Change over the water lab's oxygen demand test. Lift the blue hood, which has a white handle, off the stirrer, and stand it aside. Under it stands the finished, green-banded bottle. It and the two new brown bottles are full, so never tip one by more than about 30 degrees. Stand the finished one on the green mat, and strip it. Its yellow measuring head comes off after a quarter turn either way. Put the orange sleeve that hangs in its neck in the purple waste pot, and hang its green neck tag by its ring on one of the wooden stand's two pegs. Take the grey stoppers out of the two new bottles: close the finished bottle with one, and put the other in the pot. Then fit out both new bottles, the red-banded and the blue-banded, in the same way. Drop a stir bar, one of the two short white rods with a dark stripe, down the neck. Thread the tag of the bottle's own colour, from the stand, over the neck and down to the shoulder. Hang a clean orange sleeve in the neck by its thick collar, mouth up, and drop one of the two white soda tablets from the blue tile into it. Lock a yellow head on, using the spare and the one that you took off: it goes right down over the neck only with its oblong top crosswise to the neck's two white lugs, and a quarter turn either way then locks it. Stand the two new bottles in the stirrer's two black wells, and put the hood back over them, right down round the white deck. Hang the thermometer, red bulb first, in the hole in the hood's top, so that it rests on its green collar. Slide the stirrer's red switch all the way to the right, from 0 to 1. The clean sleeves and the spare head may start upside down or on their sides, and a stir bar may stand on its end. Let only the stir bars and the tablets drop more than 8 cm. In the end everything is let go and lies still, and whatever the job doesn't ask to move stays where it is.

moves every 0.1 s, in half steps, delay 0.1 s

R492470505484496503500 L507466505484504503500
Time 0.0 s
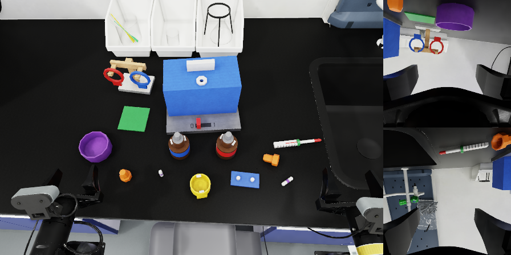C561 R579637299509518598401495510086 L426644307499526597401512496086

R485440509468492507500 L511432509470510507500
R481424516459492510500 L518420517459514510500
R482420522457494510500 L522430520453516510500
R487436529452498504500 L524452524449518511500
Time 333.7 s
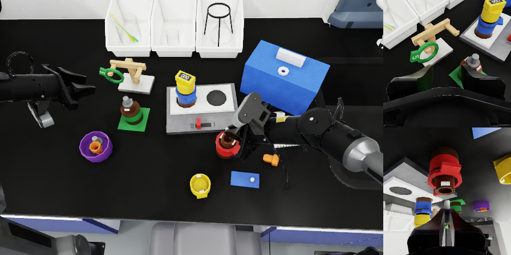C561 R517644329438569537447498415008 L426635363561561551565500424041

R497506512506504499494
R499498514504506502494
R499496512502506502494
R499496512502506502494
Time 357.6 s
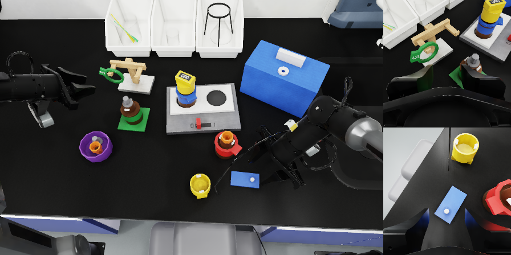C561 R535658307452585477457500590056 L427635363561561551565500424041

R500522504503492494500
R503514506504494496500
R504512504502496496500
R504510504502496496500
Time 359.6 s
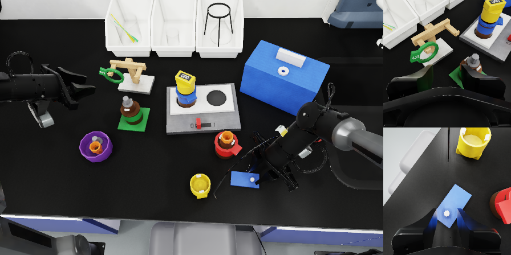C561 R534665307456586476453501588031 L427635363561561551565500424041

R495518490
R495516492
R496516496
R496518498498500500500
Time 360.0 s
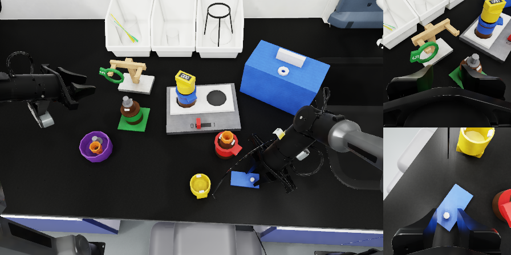C561 R534668306456587476453501588031 L427634363561561551565500424041

R496518498
R496512496
R498506496
R497502494
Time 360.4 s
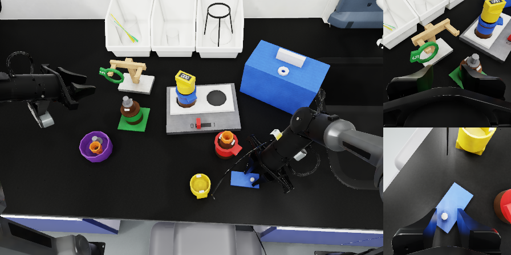C561 R533670307456587476452501588031 L427634363561561551565500424041

R499500494
R499500494
R499500494
R499500494
R499500494
R499500494
R499500494
R500500496
hold
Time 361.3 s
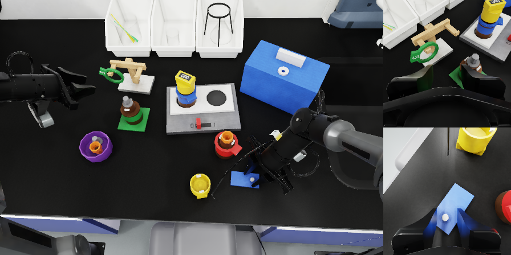C561 R533670306456586475453501588031 L427634363561561551565500424041

hold
hold
R500500498500500502469
R500500498500500502469
R500498500502500500484
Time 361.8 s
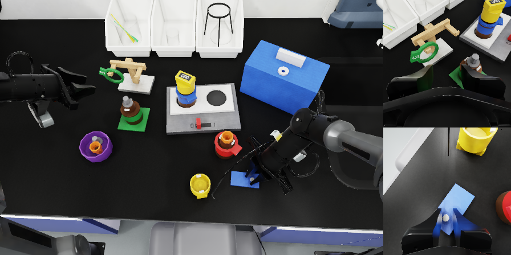C561 R533671306456586475453501588013 L427634363561561551565500424041

R502498502502500500493
R502498502502500500493
R502498502502500500493
R502482504
R503466508504498500493
R505464506
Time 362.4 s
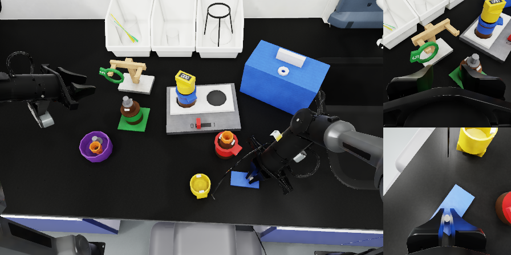C561 R533670306455586475453501588009 L427634363561561551565500424041

R504466504498502498493
R504478502
R504486504
R503492506
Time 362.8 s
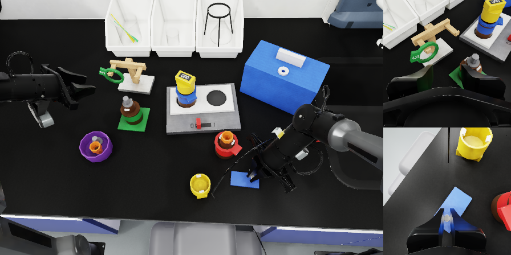C561 R533666306456586475453501588009 L427634363561561551565500424041

R503492506
R503492506
R503492506
R503492506
R503492506
R503494506
R502496504
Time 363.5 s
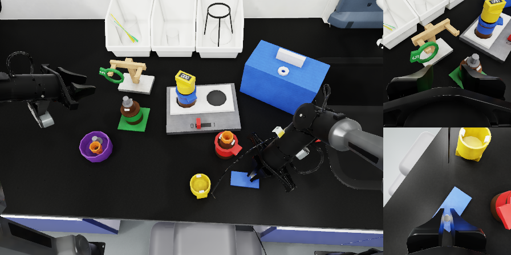C561 R533665306456586475453502588009 L427634363561561551565500424041

hold
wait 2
R496470500502506500493
R494442499504514498493
R479418530514540499493
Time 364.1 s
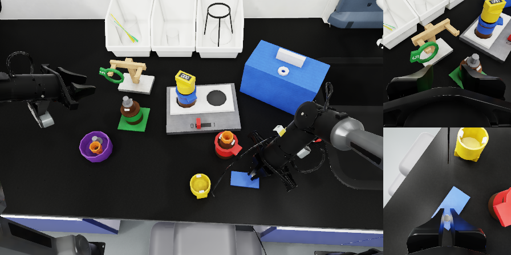C561 R533663307456586477455501589009 L427634363561561551565500424041

R465410561524562500493
R450416589520564504493
R441424606515558507493
R442440596503542508493
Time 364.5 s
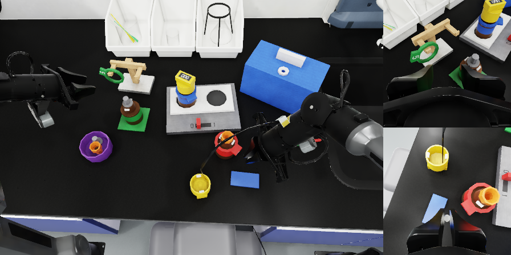C561 R528648315452588497482493598009 L427634363561561551565500424041

R445454581493532507493
R449478563486522505493
R452492550486516505493
R465516535490512503493
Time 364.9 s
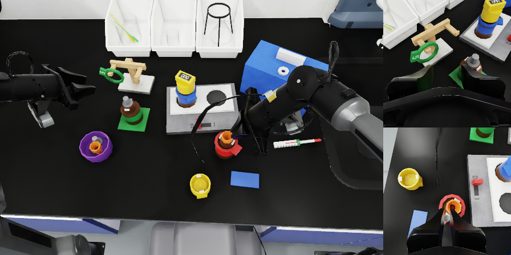C561 R520641326449586501499498600009 L427634363561561551565500424041

R476532524496508502493
R483524516
R487512515504504504493
R487502513506502503493
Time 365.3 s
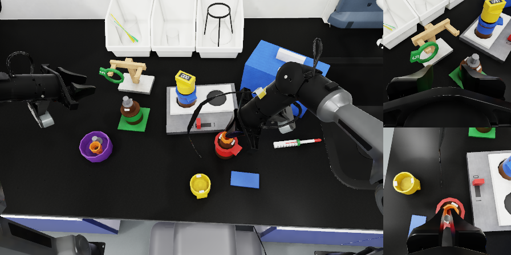C561 R518645328450587497501504600009 L427634363561561551565500424041

R489500511506502503493
R489500511506502503493
R489500511506502503493
R489500511506502503493
R489500511506502503493
R491500511504502504493
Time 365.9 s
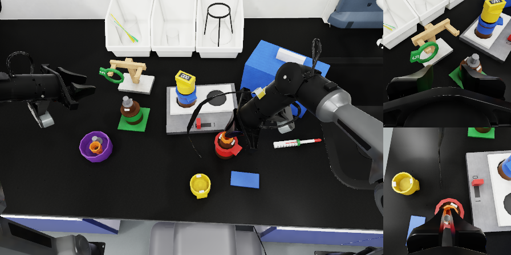C561 R518645329450587498502503600009 L427634363561561551565500424041

R493500507
R496500502
hold
hold
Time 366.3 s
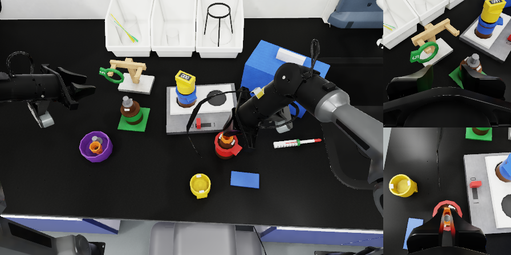C561 R517645329449586499502502600009 L427634363561561551565500424041

R498506502
R498512502502502502493
R498512502
R498514502
R500514502
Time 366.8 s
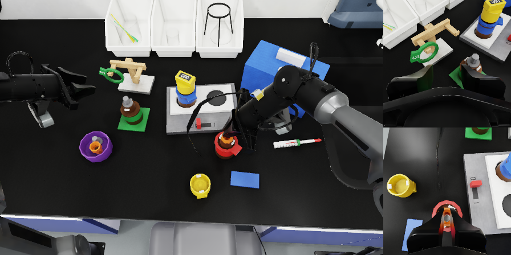C561 R517647329449586500503502600009 L427634363561561551565500424041

R500512502
R500506502
hold
hold
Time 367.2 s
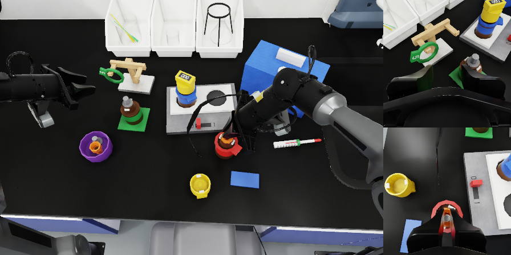C561 R517648329448586500503502600009 L427634363561561551565500424041

hold
R500500500500500500515 L534500495500510504531
R500500502500500500515 L567500490501522508531
R500500500500500500511 L610506472499538512518
L637514458497548514500
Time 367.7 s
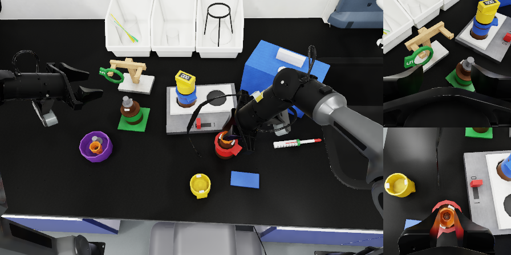C561 R517648329449586500503502600022 L432634362563562547559501420071

R506478501502500500500 L645520441497554516500
R512456503504500500500 L646522431497558514500
R520438504 L639528417499560514500
R529424505506502499500 L632534408499560514500
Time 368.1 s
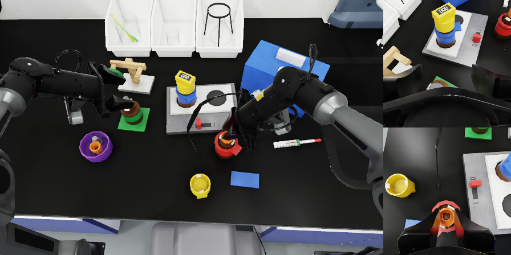C561 R517646330448586500503501600022 L456636354569567528534504406073

R557422527514518501500 L621542395497562514500
R583424547522532504500 L612548388497564516500
R610428566533546507500 L599558377495566516500
R627434575539552509500 L589568370493568517500
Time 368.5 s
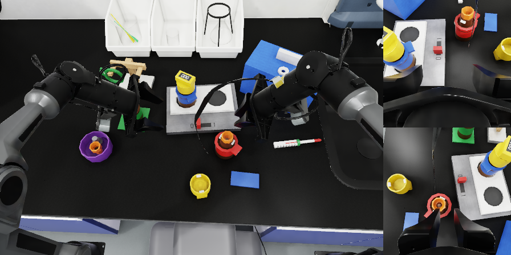C561 R526635334447584511512494599022 L478641338570571503500505400073

R635442570543554504500 L573568369495568516500
R634444564542552502500 L561566370495566516500
R621448551538546501500 L546562389497558516500
R610454542534542499500 L534558405499548516500
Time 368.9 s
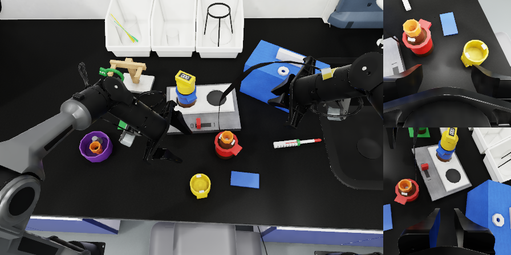C561 R546627343453578542539476589022 L492648318562576480465504406073

R593460532528534498500 L521554424499540514500
R583464525526530496500 L512552437501532512500
R568468520522524496500 L510548455499524508500
R560472517520522496500 L509546465499516506500
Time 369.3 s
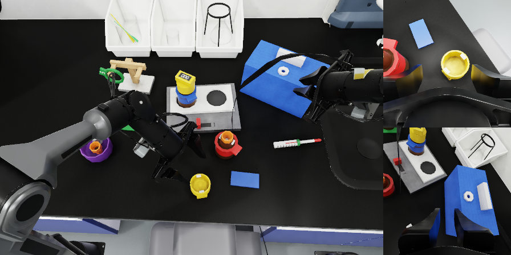C561 R560622346462572558554466577022 L497654307554578469447502415073

R541478514516514497500 L502536478498510504500
R525484514512510497500 L499528484498506504500
R515486515510506497500 L495520488498506504500
R513488515508506497500 L495518490496506504500
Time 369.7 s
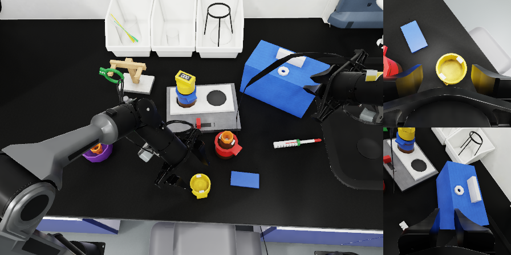C561 R564621346465570563557463573022 L498656304553578467444503417073

R513488513508506497500 L493518491496504504500
R513488513508506497500 L493518491497504506500
R513488513508506497500 L493518491497504506500
R513488515508506497500 L493518491497504506500
R513486515508506497500 L493518491496504504500
R511488511506504497500 L493518491496504504500
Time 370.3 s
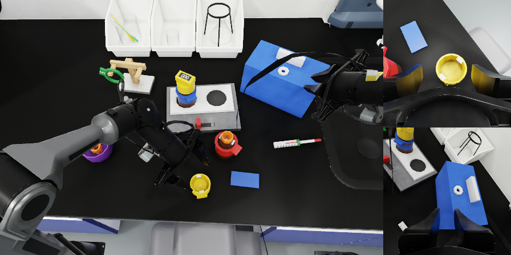C561 R565620346466569564558462572022 L499657304552578467443503418073

R511490509506504497500 L493518491497504506500
R511490509506504497500 L493518491497504506500
R511490509506504497500 L493518491497504506500
R511490509506504497500 L493518491497504506500
R511490511506504497500 L493518491497504506500
R509492509 L493514493498504504500
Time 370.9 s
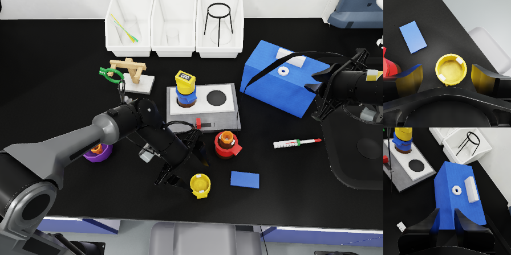C561 R565620347467569565558461571022 L499657304552578466443502418073

R507494505 L493510495
R505496506 L494506497
R504496504 L496506498
R504496504 L496506498
R504496504 L496504498
R504496504 L496504498
R504496504 L496504498
R504496504 L496504498
R504496504 L496504498
R504496504 L496504498
R504496504 L496504498
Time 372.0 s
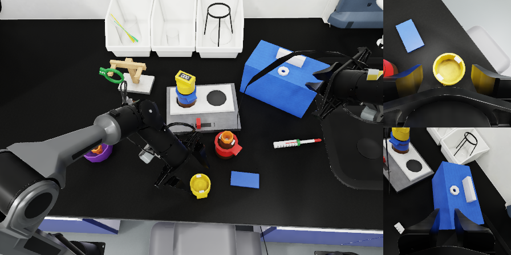C561 R566620347467568566559460570022 L498658303551579465442501418073

R502496502 L498502498
hold
hold
hold
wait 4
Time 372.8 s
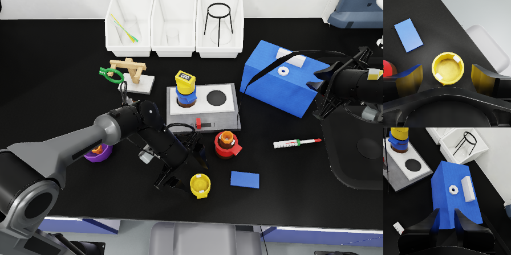C561 R566619348468568566559460570022 L498659303550579465442501419073

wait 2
L504512498498498500500
L507522493
L509528493
L511526493
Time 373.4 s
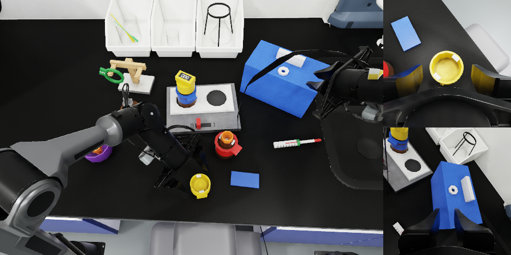C561 R566619348468568566559460570022 L498661302549579465442500419073

L512520495
L508512497
L508510499
L508512499
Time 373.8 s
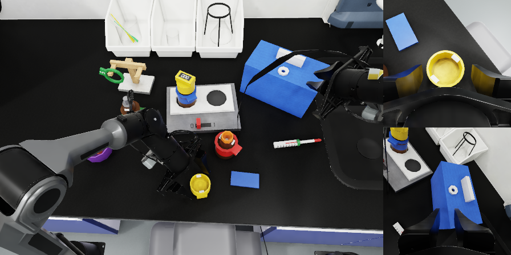C561 R566619348468568566559460570022 L499665301549579465442500419073

L510514499
L510514499
L508508499
L506502499
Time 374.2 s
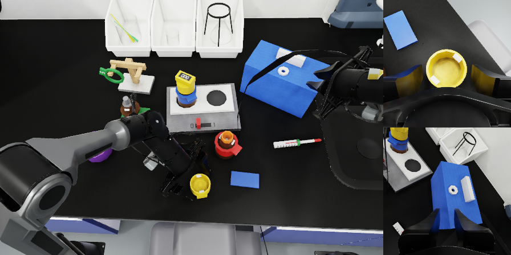C561 R566619348468568566559459570022 L499667301550579465442500419073

L504498500
L504498500
hold
hold
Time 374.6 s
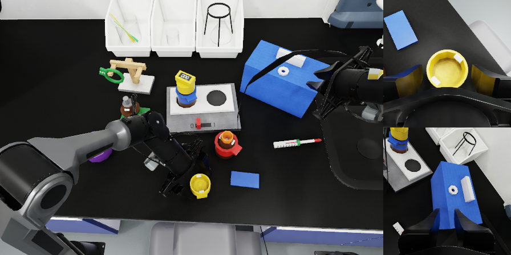C561 R566619348468568566559459570022 L500667301550579465442500418073

L502498500500500500460
L502498498500500500460
L502498500500500500460
L502498500500498500460
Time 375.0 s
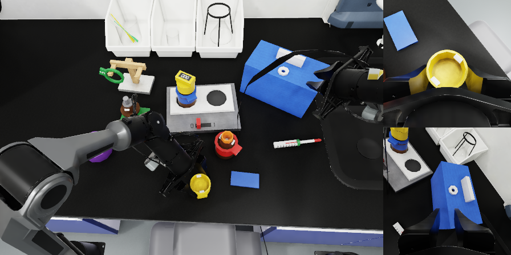C561 R566619348468568566559459570022 L500668301550579465442500419053

L502498500500498500460
L502498500500498500460
L502482502502500498490
L502466502
L502458504
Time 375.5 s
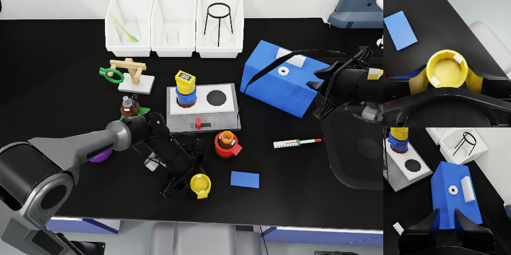C561 R566619348468568566559459570022 L500667301550579465442500418053

L502454504
L498460502
L496466500500500500490
L496474500
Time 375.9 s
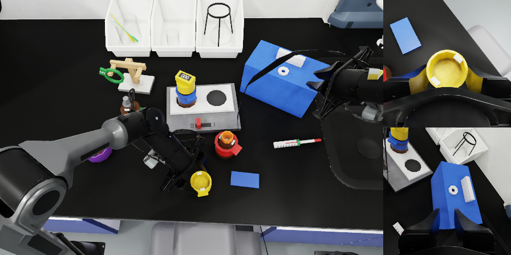C561 R566619348468568566559459570022 L500663301550579465442501418053

L498482502
L498486504
L498486504
L498486504
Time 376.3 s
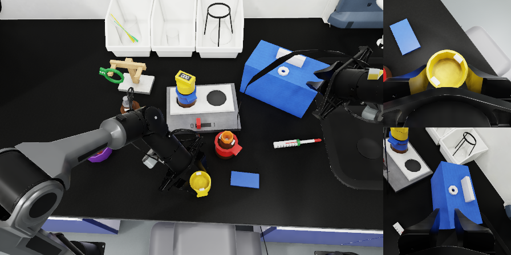C561 R566619348468568566559459570022 L500662301550579465443500418053

L500486504
L500486504
L500486504
L498486504
L498486504
L500490504
L500492504
L500492504
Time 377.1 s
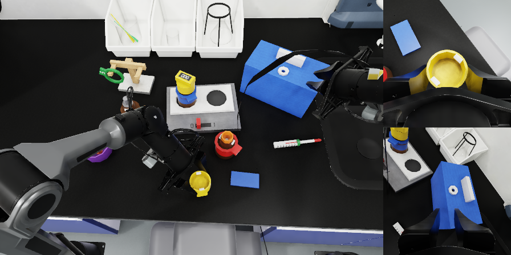C561 R566619348468568566559459570022 L500661301550579465442500418053

L500492504
L500492504
L500494502
L500496500
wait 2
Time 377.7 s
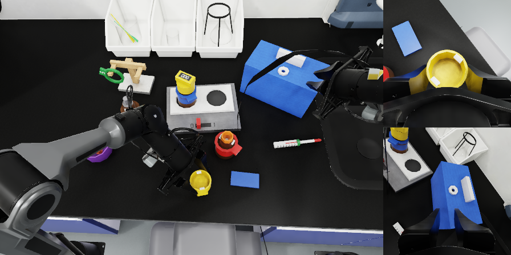C561 R566619348468568566559459570022 L500660301550579465442501418053

hold
L488486495508512503490
L479472488516522505490
L456478476529542509490
L440492463539556513490
L431506466545568514490
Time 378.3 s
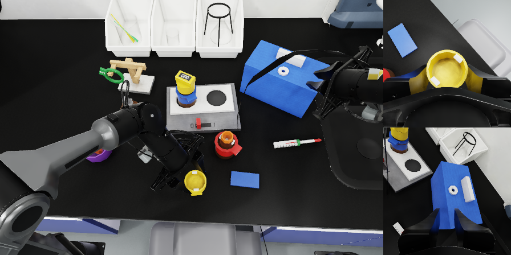C561 R566619348468568566559459570022 L496656299543584467432507427053

L427514472550572516490
L428518486552574515490
L431518494552576515490
L434516504552578515490
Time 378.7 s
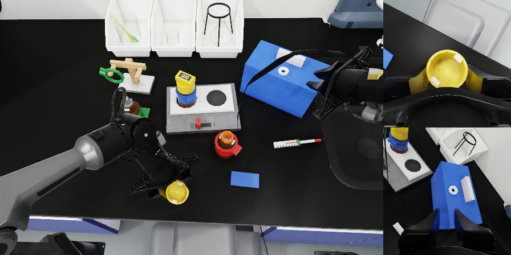C561 R566619348468568566559459570022 L485656293526594476409515462053

L437514512552580515490
L441512517552580515490
L444510521552582517490
L448508527552582517490
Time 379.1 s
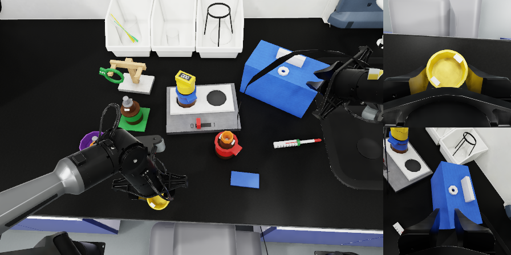C561 R566619348468568566559459570022 L474656291512599492401512506053

L453508532552584519490
L459506538552584519490
L466504541552586521490
L470504543550586524490
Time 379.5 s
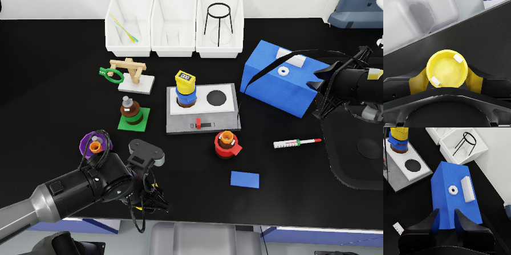C561 R566619348468568566559459570022 L465655292504599512412498548053

L476504544550588524490
L482506546550588526490
L488506545550590526490
L496508545549588528490
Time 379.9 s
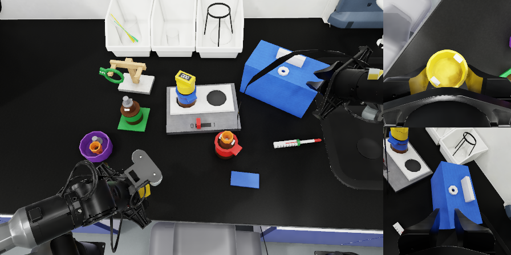C561 R566619348468568566559459570022 L458656295502595532441475577053

L504508542547586528490
L511510537543578526490
L515512533538570523490
L518516526532560519490
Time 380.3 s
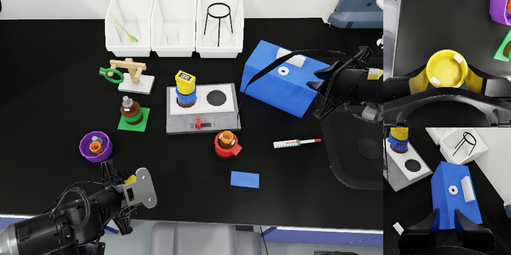C561 R566619348468568566559459570022 L455658298506587548478454586053

L522520522528556518490
L522530516522546516490
L521540512515540515490
L521540508511530511490
